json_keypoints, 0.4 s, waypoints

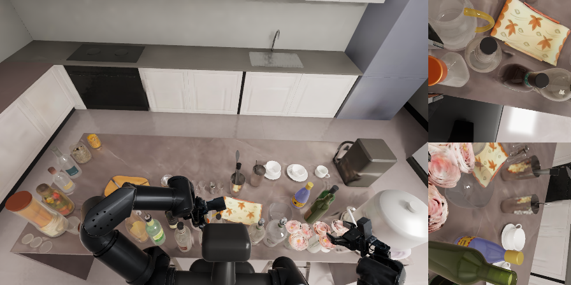R 251 -532 259, 71 41 -57, 49 -87 -3, 107. L 244 68 290, 6 -27 -96, -98 -20 0, 51. Camera -115 47 1241, 67 -1 -74, 2 -100 3
{"right": {"points": [165.5, -581.7, 327.8, 219.8, -477.2, 260.6, 281.3, -587.8, 257.3]}, "left": {"points": [236.7, 100.8, 405.5, 209.0, 60.9, 290.2, 278.3, 75.4, 290.2]}}

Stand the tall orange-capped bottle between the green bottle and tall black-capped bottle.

{"left": {"points": [236.7, 101.5, 393.0, 210.4, 62.4, 277.6, 276.6, 76.1, 277.7]}}
